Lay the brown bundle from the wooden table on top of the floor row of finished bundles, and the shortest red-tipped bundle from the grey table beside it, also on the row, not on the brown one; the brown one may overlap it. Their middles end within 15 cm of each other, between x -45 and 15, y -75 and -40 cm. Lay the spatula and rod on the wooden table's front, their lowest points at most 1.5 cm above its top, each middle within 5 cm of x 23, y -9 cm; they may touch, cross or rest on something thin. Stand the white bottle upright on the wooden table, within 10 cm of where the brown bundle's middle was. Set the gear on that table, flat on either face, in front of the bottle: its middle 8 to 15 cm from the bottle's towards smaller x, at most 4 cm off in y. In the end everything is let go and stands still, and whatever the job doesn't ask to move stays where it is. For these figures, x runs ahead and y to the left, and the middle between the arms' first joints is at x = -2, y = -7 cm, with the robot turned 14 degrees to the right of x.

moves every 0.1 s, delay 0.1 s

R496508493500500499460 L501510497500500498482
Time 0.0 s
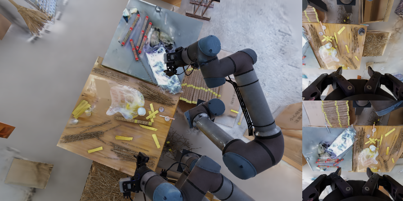C577 R515699343456588518464501407088 L471695214452587515469500405088

R492517486499499497460 L503520494499500497482
R485533473499498494460 L505540487498499494482
R478547462498497492490 L507556482497499491490
R471562450497497490463 L510574476497499488492
R466572441497496488478 L512586472496499486500
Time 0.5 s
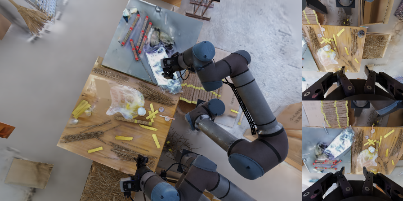C577 R512705337460590516466502406059 L472703212456589514469500405069

R463579434497496487492 L513596469496499484500
R461583431497496486500 L514601468495499483500
R461585428497495486500 L515603467495498483500
R461586427496495486500 L515604466495498483500
R461587427496495486500 L516604466495498483500
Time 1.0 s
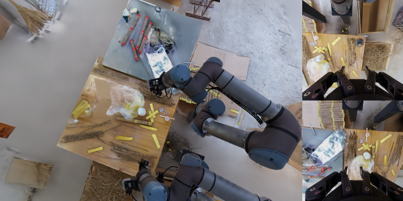C577 R501728318471595511470502405044 L476731203471595509470500404069

R461587427496495486500 L516605466495498483500
R461587427496495486500 L515601467496498483500
R461587427496495486500 L515597468496498484500
R462585429496495487500 L513587471496499486500
R463582432496495487500 L512579474496499487500
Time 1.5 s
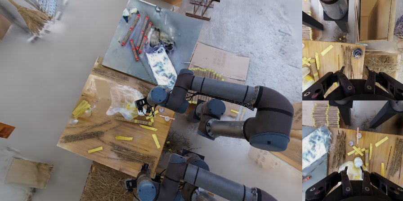C577 R489754297485599506476502403044 L480762193488599504472500404069

R466573439496496489500 L510564479497499490500
R470565445497496490500 L509552483497499491500
R476553455497497492500 L506537488498499494500
R480543463498497493500 L505526492499500496500
R485531474498498495500 L503516495
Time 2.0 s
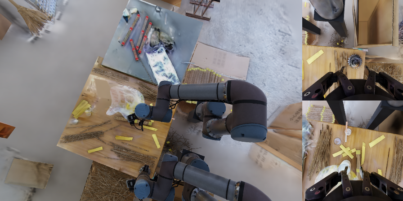C577 R479775279496600501480501402044 L483780187498600500473500404069

R489522482499499497500 L502509497
R493513489 L501505498
R496508493 L500502499
R498504496
R498502498
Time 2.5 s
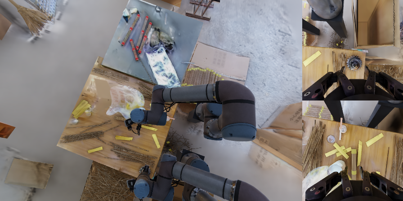C577 R477781274500600500481500402044 L483783186500600500473500404069

hold
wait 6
R509502498 L500508500
R517505497 L500515500
R527517495500499500500 L500527499
R535528494 L501536499
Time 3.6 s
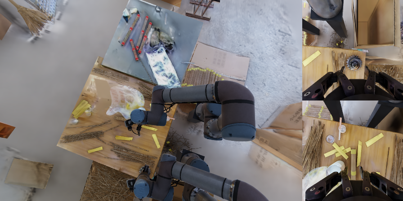C577 R477783273500600500481500402044 L483784186500600500473500404069

R529539495 L501537499
R522546496 L501535499
R513543497500498500500 L501527499
R508540498 L502520499
R505530499 L502512499
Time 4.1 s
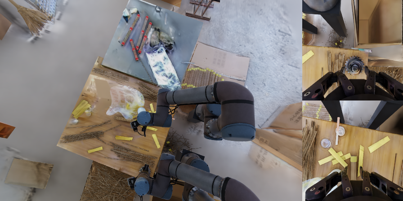C577 R485793272499600500482500402044 L483794186500600500473500404069

R503522500 L502507499
R502514500 L501504499
R502508500 L501502499
R501505500 L501502499
R501502500
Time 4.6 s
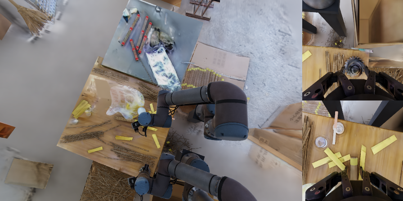C577 R485799272500600500483500401044 L483796186500600500473500404069

hold
hold
hold
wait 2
R501500500500500500460 L500499500500500500460
R500499500500500500460 L500499500500500500460
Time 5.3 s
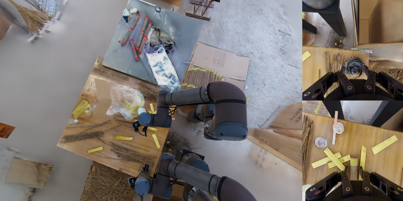C577 R485800272500600500483500401044 L483797186500600500473500404069

R500499500500500500460 L500499500500500500460
hold
R500499500500500500463 L500499501500500500460
R499499500500500500478 L499498501500500500460
R499499500500500500480 L499498501500500500460
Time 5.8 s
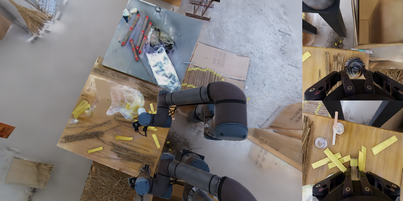C577 R486800272500600500483500401021 L484796186500600500473500404052

R499500500500500500480 L499499501500500500460
R499500500500500500480
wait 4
R499497498
R498493497
R495490492 L500490501
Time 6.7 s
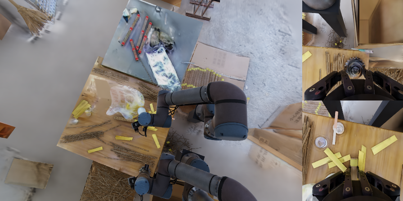C577 R485799272500600500483500401021 L483796186500600500473500404052

R492487488 L500480503
R490485486 L500470520
R490484486 L500463536
R493473490 L500467559
R495463493 L500472577
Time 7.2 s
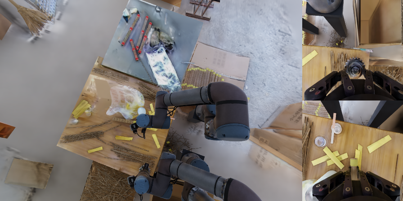C577 R483796269500600500483500401021 L483790190500600500473500404052

R498441500500504500490 L501481590
R499421505500507500490 L501488598
R501409528500513500490 L502494602
R502402551500517501490 L502498605
R503419581500520501490 L502504601
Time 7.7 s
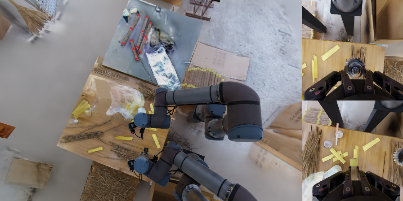C577 R482778270501600500478500402021 L482785216500600500473500404052

R504439604500522501490 L502508598
R505462621500523500490 L502517585
R505478632500523500490 L502524573
R506488637500523500490 L502529553
R506494640500523500490 L501531536
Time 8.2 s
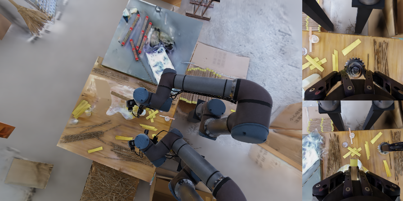C577 R483761304500600500455500411021 L483789245500600500473500404052

R506497642500523500490 L501526521
R507500642500524500490 L501520511
R509500642500524500490 L501514505
R511500642500524500490 L501509502
R520500641500523500490 L501505500
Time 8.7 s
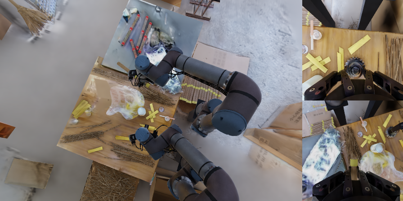C577 R484760342500600500436500423021 L483795250500600500473500404052

R528500640500523500490 L501503499
R545501633500523500490 L501502499
R560501627500523500490 L501501499
R583501607500524500490
R601501589500524500490
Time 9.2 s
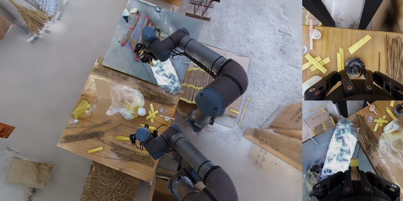C577 R493760383500600500420500440021 L483795251500600500473500404052

R618501560500524500490
R629500536500523500490
R635499509500523500490
R637499490500523500490
R636500473500523500490
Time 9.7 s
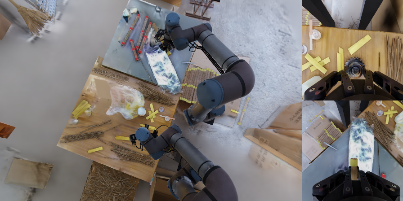C577 R528760401500600500408500462021 L483796250500600500473500404052

R634500461500524500490
R633501454500524500490
R632501449500524500490
R631502446500523500490
R630502445500523500490
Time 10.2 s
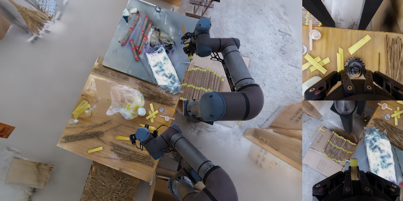C577 R569760391500600500401500485021 L483796250500600500473500404052

R629505445500523500490
R629507445500523500490
R618524449500523500490
R607540453500522500490
R582557463500519500490
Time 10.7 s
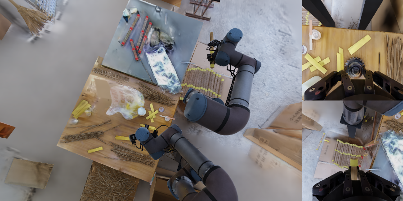C577 R608762376500600500400500509021 L483796250500600500473500404052

R560568472500515500490
R538566482500510500490
R522560488500506500490
R511546493500503500490
R505533496
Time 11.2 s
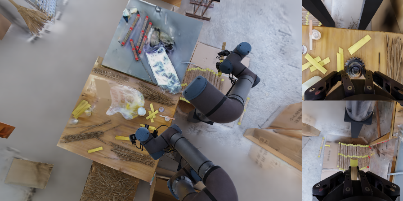C577 R625780368500600500403500524021 L483796250500600500473500404052

R502521498
R500512498
R500507499
R500504499
R500502499
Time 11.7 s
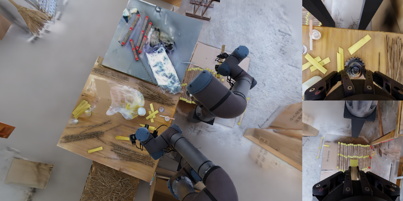C577 R626786368500600500403500525021 L483796250500600500473500404052

hold
hold
hold
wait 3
R500510500 L500500500500500500516
R500521500 L500500500500500500516
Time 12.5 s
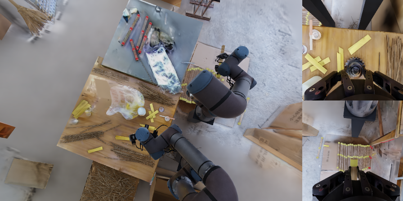C577 R626786367500600500403500525021 L483796250500600500473500404052

R500543500 L500500500500500500516
R500561500 L500499500500500500516
R499581500 L501490500500500500516
R499594500 L502480501
R499603499 L512466507
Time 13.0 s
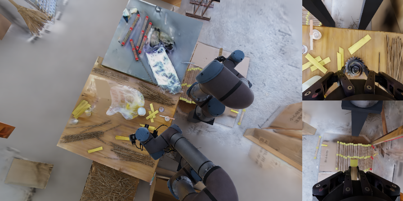C577 R627800368500600500403500525021 L483795251500600500473500404068

R498609499 L521455515
R497611498 L539456529500499500500
R497613498 L554461540
R497613497 L566474549500498500500
R497614497 L574484555
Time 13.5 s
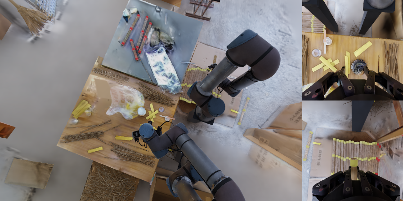C577 R627832368500600500403500524021 L491783257500600500474500404068

R498614498 L576493556499497500500
R497615498 L576500554
R497611498 L569502549
R497607498 L563504544
R497597498 L551504535
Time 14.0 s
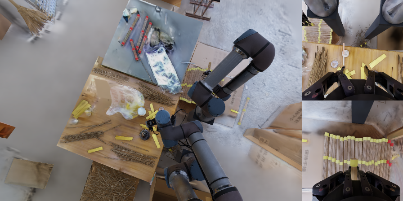C577 R627866368500600500403500524021 L512780274500600500476500403068

R498587498 L542504529
R498571498 L530502521
R499558499 L521502515
R499542499 L513501509
R499530499 L507501505
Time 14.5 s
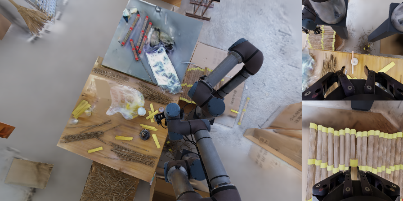C577 R626890368500600500403500524021 L524781282500600500476500403068

R500518500 L504501502
R500511500 L502501501
R500506500
R500503500
hold
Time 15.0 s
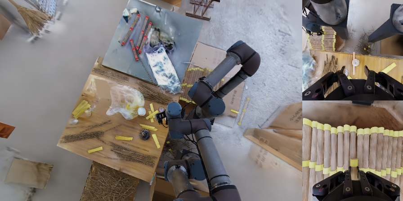C577 R626896368500600500403500524021 L525781283500600500476500403068

hold
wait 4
L507504498501499500460
L515508496501499500460
L527518493500500500460
L537527491
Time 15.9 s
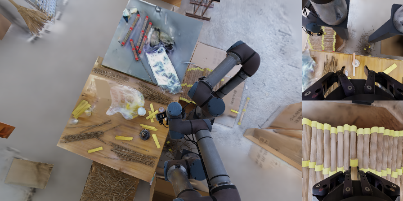C577 R626896368500600500403500524021 L527782283500600500477500403063

L533537492500501500471
L526544493500501500486
L516543495
L509539496
L504530497
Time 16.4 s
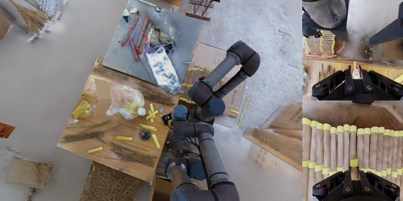C577 R626896368500600500403500525021 L535793281500600500476500403028

L502521498
L501513499
L501508499
L500504499
L500502499
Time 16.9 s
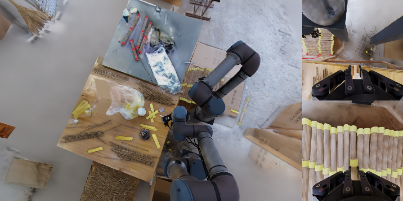C577 R626896368500600500403500525021 L536799281500600500476500403028

hold
hold
hold
R500500500500500500522 L500501499500500500472
R500500500500500500522 L500500499500500500472
R500488500500500500522 L500500500500500500472
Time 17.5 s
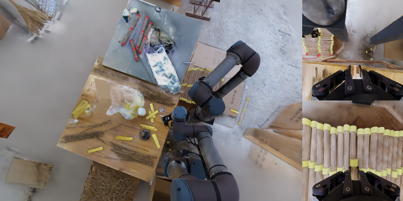C577 R626896367500600500403500525021 L536799280500600500476500403028

R500476500500500500522
R500454500500500500521 L500499500500500500482
R500435500500500500507 L500499500500500500492
R500415500 L500499500500500500492
R500400500 L500498500500500500492
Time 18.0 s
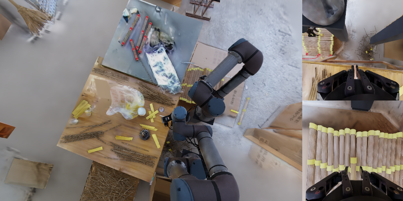C577 R626887368500600500403500525043 L536799280500600500476500403008

R500390500 L499488499
R499384499 L498478497
R498381498 L492470485500509500492
R498380498 L485466474500517500492
R497380497 L478470460500530500492
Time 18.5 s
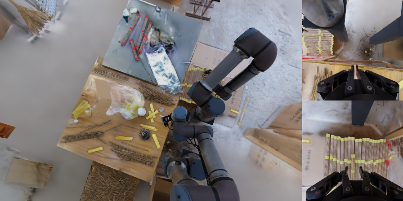C577 R627851368500600500403500525042 L535794278500600500473500404008

R497380497500498500500 L472476449500540500492
R494381498500496500500 L468486441500547500492
R490381500500494500500 L466493436500552500492
R479383505500493500500 L466502437500552500492
R470385510500492500500 L468509439500551500492
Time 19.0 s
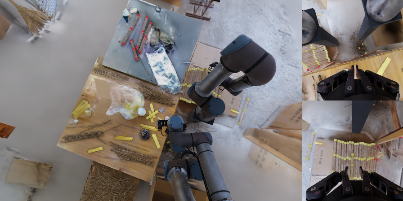C577 R626818368500600500402500522042 L527788264500600500438500422008

R452394517500492500500 L472519446500543500492
R438403523500492500500 L475528453500535500492
R422421531500492500500 L482532466500524500492
R410437536500491500500 L487535476500515500492
R400456541500491500500 L492530485500508500492
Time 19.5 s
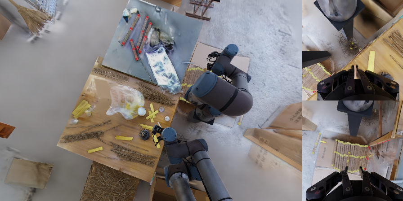C577 R612788374500600500401500514042 L519794249500600500411500454008

R394471544500491500500 L496524491500504500492
R390483545500491500500 L498516495
R388492546500492500500 L499510497
R387496547500492500500 L499505498
R387499548500492500500 L500503499
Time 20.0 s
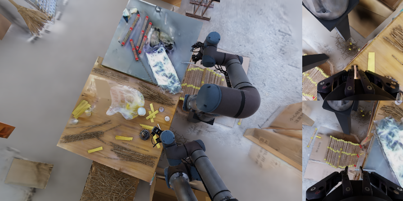C577 R581779388500600500400500505042 L518800247500600500409500459008

R387500548500492500500
R387501548500492500500
R387501547500491500500
R386501547500491500500
R386501547500491500500
